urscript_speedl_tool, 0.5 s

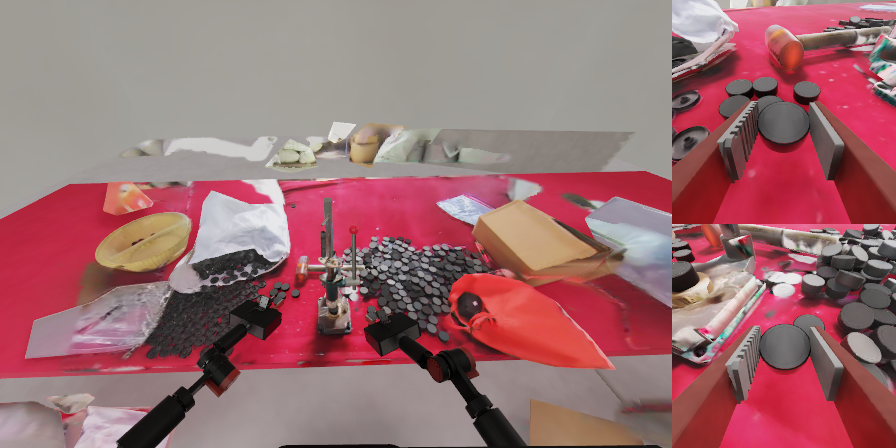R 119 734 437, -36 54 76, 91 2 41, 33. L -227 737 504, 36 41 84, 92 -1 -39, 33. Base. Camera 783, -1 60 80, 100 1 0

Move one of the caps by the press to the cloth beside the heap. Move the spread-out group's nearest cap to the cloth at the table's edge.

speedl(in_tool([-0.063, 0.089, -0.127, -0.04, -0.01, -0.01]), a=5) # right
rq_move(155) # right
speedl(in_tool([0.000, 0.000, 0.000, 0.00, 0.00, 0.00]), a=5) # left
rq_move(158) # left
set_base([0.000, 0.000, -0.008])
